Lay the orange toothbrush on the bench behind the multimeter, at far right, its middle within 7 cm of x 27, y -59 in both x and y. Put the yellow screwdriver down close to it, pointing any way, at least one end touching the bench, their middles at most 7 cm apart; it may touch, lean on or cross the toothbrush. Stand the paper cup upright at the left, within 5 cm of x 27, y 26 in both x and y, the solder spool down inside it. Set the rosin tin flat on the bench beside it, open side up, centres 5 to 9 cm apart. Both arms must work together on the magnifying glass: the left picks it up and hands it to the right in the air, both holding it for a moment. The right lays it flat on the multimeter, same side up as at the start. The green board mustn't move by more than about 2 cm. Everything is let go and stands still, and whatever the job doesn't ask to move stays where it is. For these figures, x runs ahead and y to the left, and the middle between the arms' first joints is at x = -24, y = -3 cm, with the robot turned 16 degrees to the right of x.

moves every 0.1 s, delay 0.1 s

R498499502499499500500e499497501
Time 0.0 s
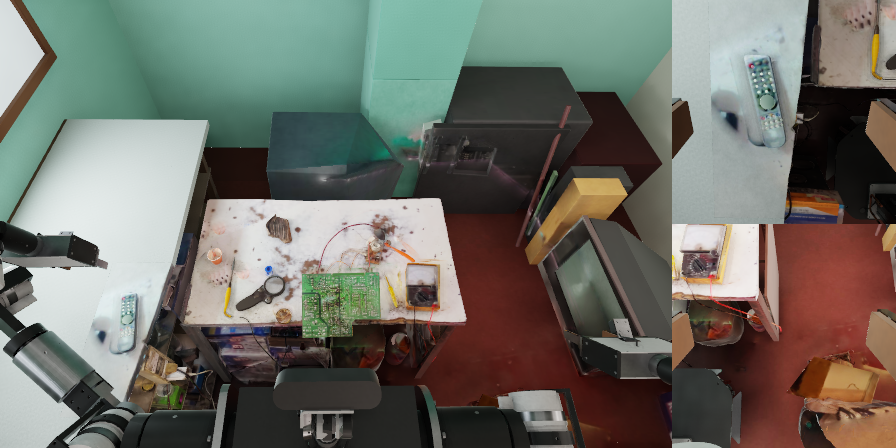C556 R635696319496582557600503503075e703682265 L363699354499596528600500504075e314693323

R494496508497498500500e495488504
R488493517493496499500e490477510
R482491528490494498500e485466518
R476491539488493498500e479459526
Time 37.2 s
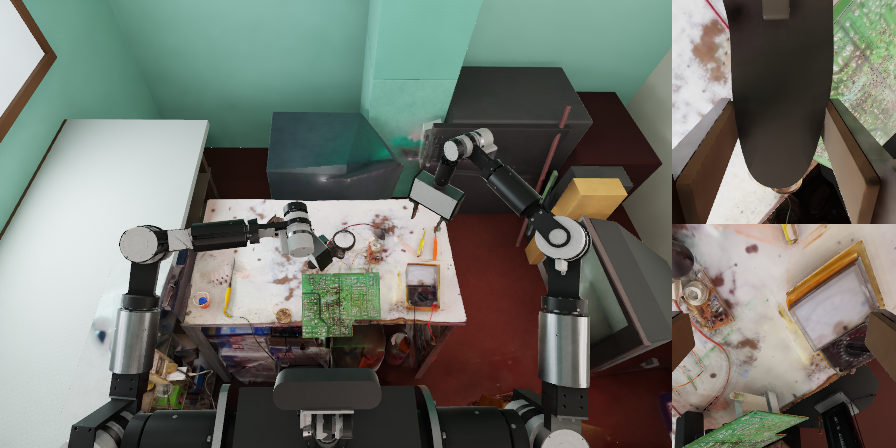C556 R574747421496600494579500439074e624668357 L496753389513599511566500425035e403679357

L511495497e511496496
L502499499
hold
hold
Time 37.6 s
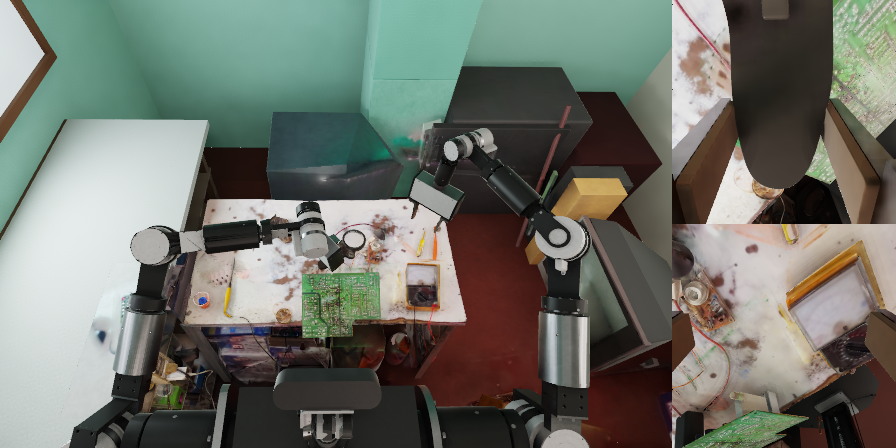C556 R574747421496600494579500439074e621671358 L499752389513598511565500424035e409677355

hold
R479500497497502504500e491507506
R428497486489506514500e472523517
R379491471479509525500e452541526
R364482459471509529500e442551525
R386476458470506526500e445550518
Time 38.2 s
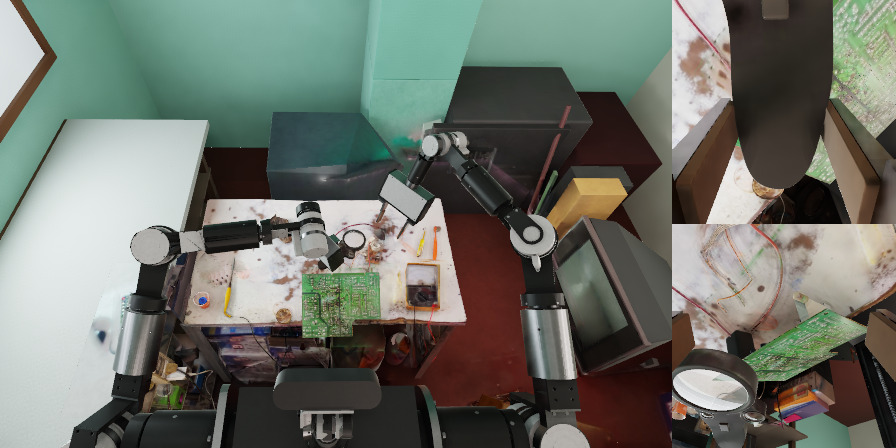C556 R531742409464588468570503429074e609681364 L499752389513598511565500424035e409677355

R430482471479503517500e464534509
R473493488492501507500e487513503
R495499498
hold
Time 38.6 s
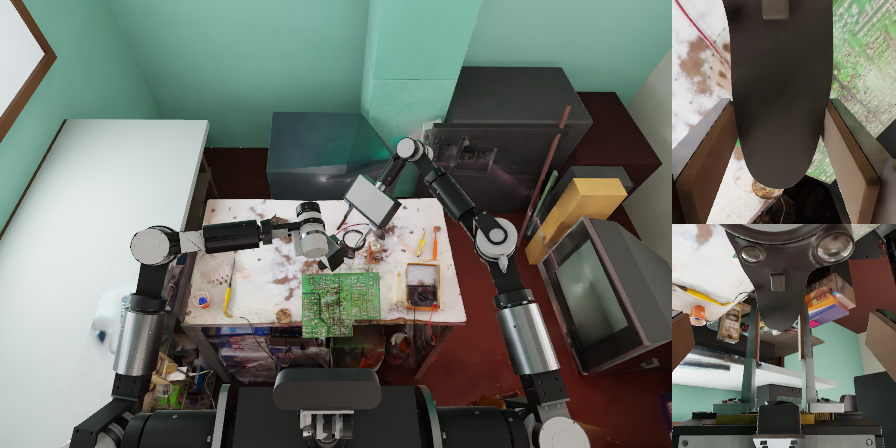C556 R513737401451574454568500427074e597692367 L499752389513598511565500424035e409677355

hold
hold
R494509496e502502501
R482527486e508505503
R475538477e511507504
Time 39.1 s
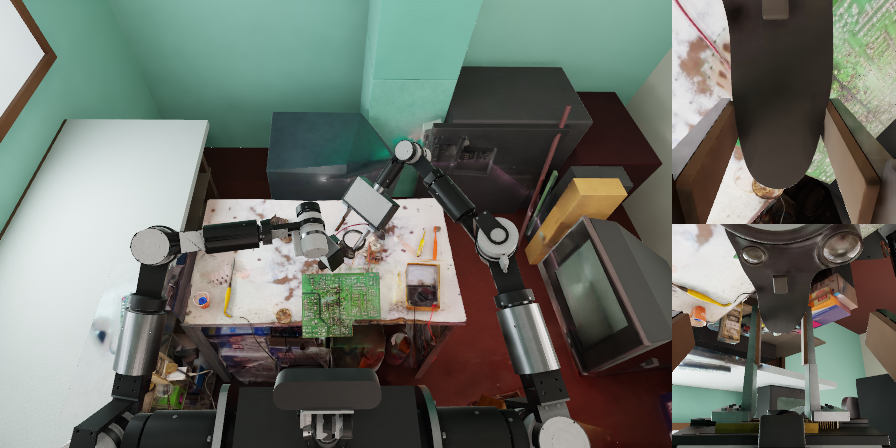C556 R509743398450574455568501427074e598692368 L499752389513598511565500424035e409677355

R481531478e508506503
R493513489e504503501
R500503498
hold
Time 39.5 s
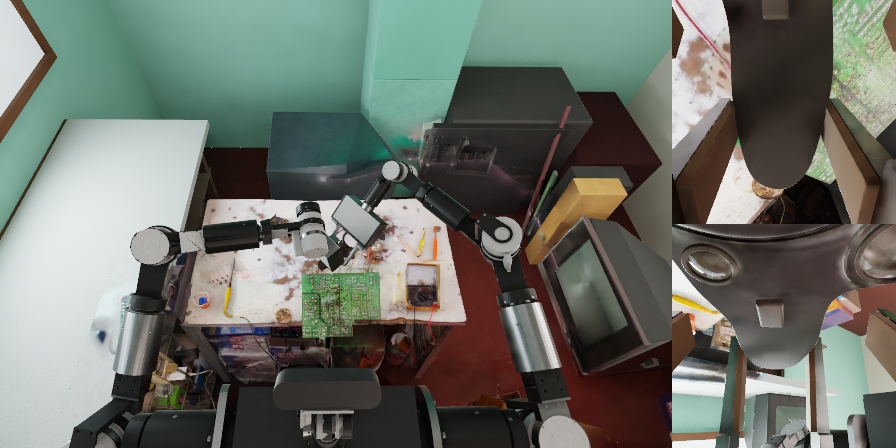C556 R505750393451574454568500427074e601694368 L499752389513598511565500424035e409677355

hold
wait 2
R500500500500500500460
R500500500500500500460
R500500500500500500465
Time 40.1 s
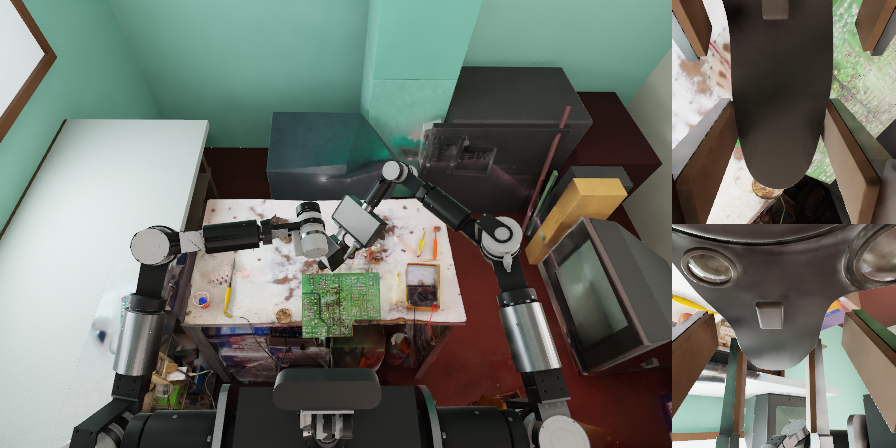C556 R505750393451574455568500427039e601694369 L499752388513598511565500424035e409677355

R500500500500500500479
R500500500500500500481
R500500500500500500481
R500500500500500500481
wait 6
L500500500500500500535
